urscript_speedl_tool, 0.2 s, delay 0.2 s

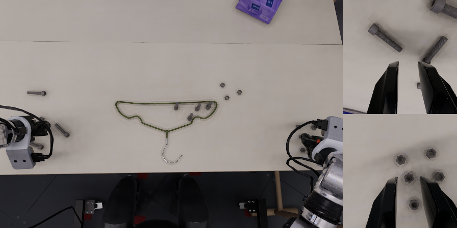R 410 675 115, 12 82 56, 98 1 -22, 25. L -305 674 139, 13 95 29, -99 15 -4, 21. Camera 719, 5 97 25, 100 -5 0

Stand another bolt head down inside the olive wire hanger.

speedl(in_tool([0.000, 0.000, 0.000, 0.00, 0.00, 0.00]), a=5) # right
rq_move(178) # right
speedl(in_tool([0.007, 0.032, 0.002, -0.10, -0.06, 0.19]), a=5) # left
rq_move(188) # left
